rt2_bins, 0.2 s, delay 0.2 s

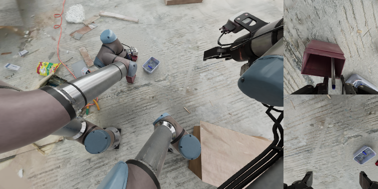R 378 -298 429, 49 -1 -87, -2 100 -2, 87. L 524 101 134, 8 -31 -95, 100 -2 9, 24. Camera 79 -3 754, 34 4 -94, 5 -100 -2

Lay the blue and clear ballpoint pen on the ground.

0 128 128 128 128 128 128 1 128 128 128 128 128 128 186
